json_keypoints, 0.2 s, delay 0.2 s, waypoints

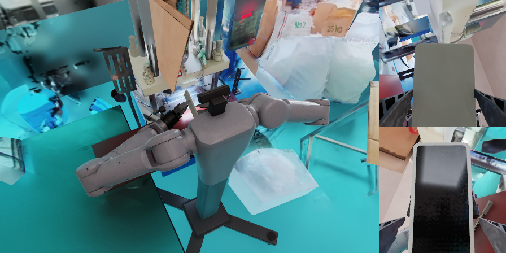R 251 -33 204, 34 93 12, 34 0 -94, 82. L 282 -8 216, 31 -94 12, -35 1 94, 69. Camera -396 307 1159, 50 -24 -83, -43 -90 0
{"right": {"points": [210.7, -145.4, 190.0, 234.2, -33.3, 252.3, 268.8, -33.7, 156.2]}, "left": {"points": [245.2, 105.3, 201.1, 266.5, -7.6, 257.6, 297.3, -8.5, 173.8]}}

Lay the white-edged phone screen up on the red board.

{"right": {"points": [213.2, -137.7, 190.6, 235.6, -25.4, 253.2, 270.9, -25.6, 157.0]}, "left": {"points": [245.6, 105.0, 201.5, 269.1, -7.9, 251.7, 295.1, -8.8, 180.8]}}
